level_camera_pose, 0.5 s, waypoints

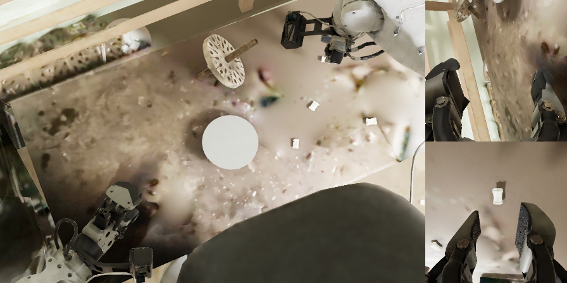R 266 932 384, -1 100 0, 20 0 98, 40. L -156 859 48, 55 42 72, -8 89 -45, 74. Camera 981, 0 98 19, 100 0 0
R566733346499600500520500598040 L461715262555542572492589455074

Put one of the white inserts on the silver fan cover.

R567738346500600500520500598039 L457713260555543572491589454074
